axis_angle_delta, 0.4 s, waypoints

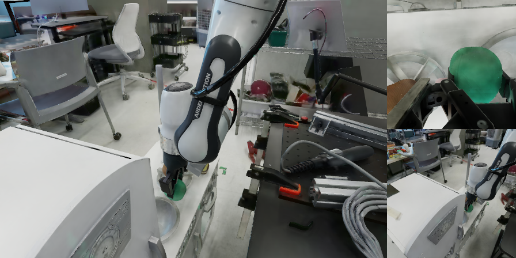R 577 81 71, 5 5 -100, 1 100 5, 51. Camera 331 515 620, 32 -77 -55, -92 -39 0

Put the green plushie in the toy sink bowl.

position: 1.7 5.7 0.4; rotation: 0.99 -0.09 -0.12 5.5; gripper: 1.1
